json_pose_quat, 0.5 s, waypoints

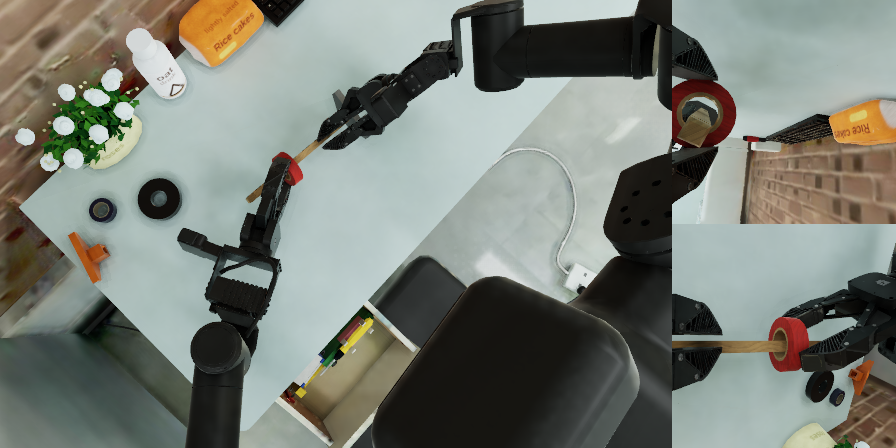R 431 -194 79, 30 72 -62, 94 -11 33, 12. L 437 -95 90, 45 -85 -27, 16 -22 96, 62. Camera 199 22 998, 11 -12 -99, -73 -69 0
{"right": {"position": [0.431, -0.194, 0.079], "rotation": [0.158, -0.626, -0.648, -0.404], "gripper": 0.012}, "left": {"position": [0.437, -0.095, 0.090], "rotation": [0.588, 0.770, 0.206, 0.135], "gripper": 0.062}}

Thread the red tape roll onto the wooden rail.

{"right": {"position": [0.432, -0.193, 0.081], "rotation": [0.159, -0.626, -0.647, -0.406], "gripper": 0.000}, "left": {"position": [0.437, -0.097, 0.088], "rotation": [0.588, 0.771, 0.207, 0.133], "gripper": 0.077}}
